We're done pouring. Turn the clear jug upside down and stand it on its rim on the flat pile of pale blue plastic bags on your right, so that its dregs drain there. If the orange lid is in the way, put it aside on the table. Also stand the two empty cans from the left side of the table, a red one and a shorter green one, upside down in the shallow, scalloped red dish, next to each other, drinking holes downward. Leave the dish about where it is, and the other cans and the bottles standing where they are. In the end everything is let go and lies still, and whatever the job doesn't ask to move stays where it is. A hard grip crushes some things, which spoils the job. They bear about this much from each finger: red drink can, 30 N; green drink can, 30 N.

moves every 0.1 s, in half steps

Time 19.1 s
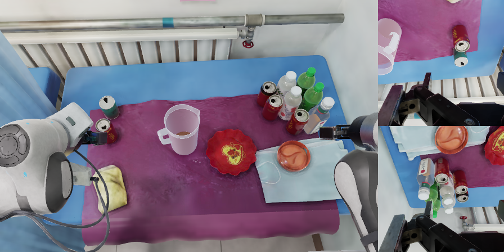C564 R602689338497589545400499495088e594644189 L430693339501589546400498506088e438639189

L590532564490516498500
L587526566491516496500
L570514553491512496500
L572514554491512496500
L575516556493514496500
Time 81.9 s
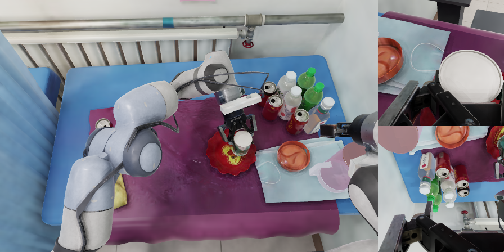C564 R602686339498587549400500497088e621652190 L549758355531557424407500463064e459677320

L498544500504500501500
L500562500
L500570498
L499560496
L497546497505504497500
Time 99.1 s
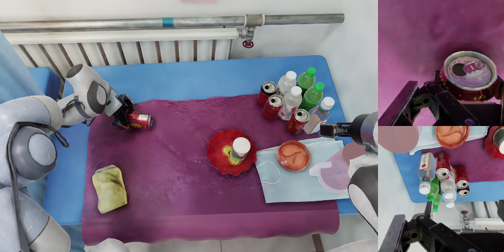C564 R601686339498587549400500497088e621652190 L442781394539592494514500599065e404652302

L505494505
L505496503
L505496503
L505496503
L505496503
L505496503
L505496503
L504498501
hold
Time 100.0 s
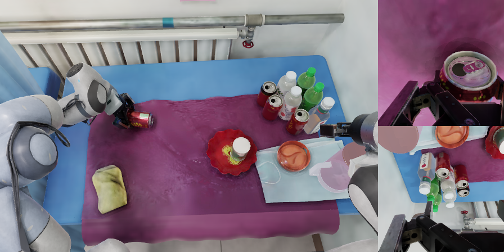C564 R601686339498587549400500497088e621652190 L443780395540591494514500599065e405652302

hold
hold
hold
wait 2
L500498500500500500523
L500498500500500500523
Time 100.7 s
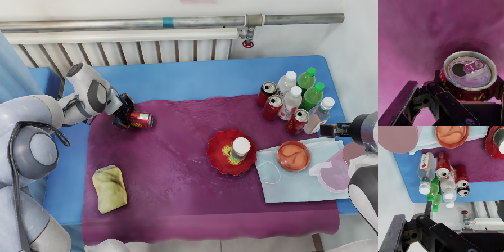C564 R601686339498587549400500497088e621652190 L443780395540591494514500599072e405652302

L500498500500500500523
L500498500500500500510
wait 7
L502498499501500506500
L504498499501500513500
L509496498503500523500
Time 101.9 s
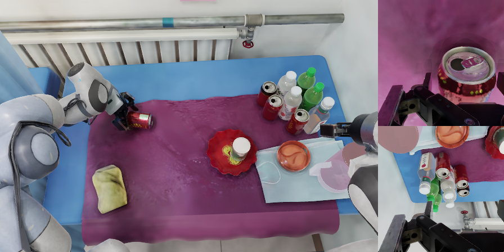C564 R601686339498587549400500497088e621652190 L444780395540592494515500599088e406652303

L509494498506498534500
L507490496508496547500
L507486487508496553500
L504486482508496555500
L503486480510498554500
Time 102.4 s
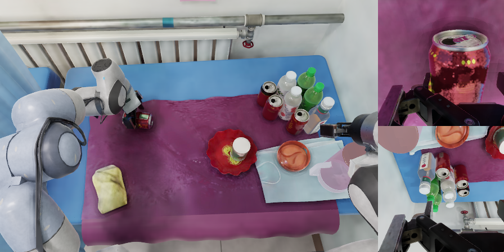C564 R601686339498587549400500497088e621652190 L449780396517599496515501599088e419647304

L498488481511498552500
L498494481511498552500
L498498483511498550500
L500502484511498548500
L498500483508498537500
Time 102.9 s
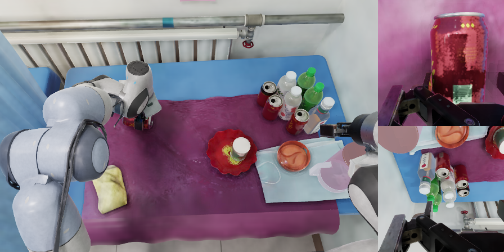C564 R601686339498587549400500497088e621652190 L452780395488599500516501599088e433644304

L495500485508498535500
L491498488508498535500
L486496491508498528500
L491496494508498527500
L490494498508498527500
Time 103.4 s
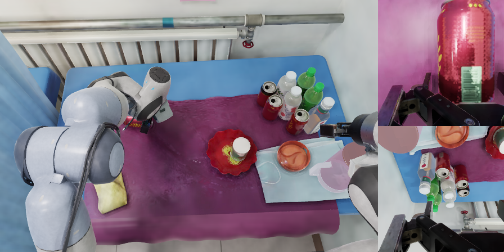C564 R601686339498587549400500497088e621652190 L454781393472596502515502599088e441644305

L489494502507498524500
L491496502508498520500
L490498506507498514500
L486500505508500510500
L484502507506500508500
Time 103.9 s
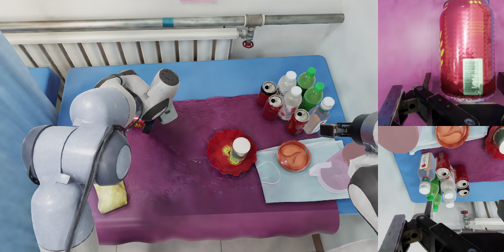C564 R601686339498587549400500497088e621652190 L454780393466594503515502599088e444644304

L484502507506500508500
L486502505506500508500
L490502506506500508500
L491502504506500508500
L491502504507500506500
L491502504505500505500
L491502504505500505500
L491502504505500505500
L491502504505500505500
L491502504505500505500
